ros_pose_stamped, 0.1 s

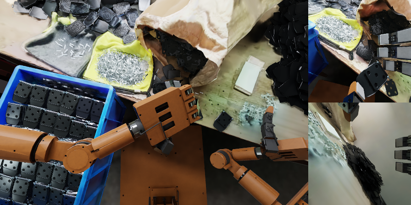R 319 -437 103, 93 -1 -38, 2 100 1, 114, tips -129 -30 147, -227 -162 111, -204 -195 108, -176 -221 95. L 328 26 111, 20 38 -90, 94 -32 7, 67, tips -130 50 137, -169 137 121, -133 156 128, -106 180 117. Camera 271 62 636, 17 -1 -98, -2 -100 1
right_pose: {position: {x: 0.3192, y: -0.4374, z: 0.1029}, orientation: {x: 0.009, y: 0.830, z: -0.003, w: 0.558}}
right_gripper: {position: 0.1140}
right_thumb: {thumb_x: -0.1289, thumb_y: -0.0300, thumb_z: 0.1472}
right_index: {index_x: -0.2268, index_y: -0.1624, index_z: 0.1105}
right_middle: {middle_x: -0.2043, middle_y: -0.1952, middle_z: 0.1077}
right_ring: {ring_x: -0.1765, ring_y: -0.2212, ring_z: 0.0950}
left_pose: {position: {x: 0.3275, y: 0.0255, z: 0.1114}, orientation: {x: -0.789, y: -0.573, z: -0.200, w: 0.098}}
left_gripper: {position: 0.0669}
left_thumb: {thumb_x: -0.1297, thumb_y: 0.0502, thumb_z: 0.1367}
left_index: {index_x: -0.1685, index_y: 0.1370, index_z: 0.1209}
left_middle: {middle_x: -0.1330, middle_y: 0.1561, middle_z: 0.1277}
left_ring: {ring_x: -0.1063, ring_y: 0.1796, ring_z: 0.1167}

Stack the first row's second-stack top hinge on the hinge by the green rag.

right_pose: {position: {x: 0.3192, y: -0.4373, z: 0.1030}, orientation: {x: 0.009, y: 0.830, z: -0.002, w: 0.558}}
right_index: {index_x: -0.2263, index_y: -0.1622, index_z: 0.1109}
right_middle: {middle_x: -0.2039, middle_y: -0.1950, middle_z: 0.1080}
right_ring: {ring_x: -0.1763, ring_y: -0.2211, ring_z: 0.0952}
left_pose: {position: {x: 0.3077, y: -0.0376, z: 0.0944}, orientation: {x: -0.794, y: -0.566, z: -0.192, w: 0.113}}
left_gripper: {position: 0.0660}
left_thumb: {thumb_x: -0.1295, thumb_y: 0.0501, thumb_z: 0.1368}
left_index: {index_x: -0.1684, index_y: 0.1369, index_z: 0.1206}
left_ring: {ring_x: -0.1064, ring_y: 0.1796, ring_z: 0.1167}
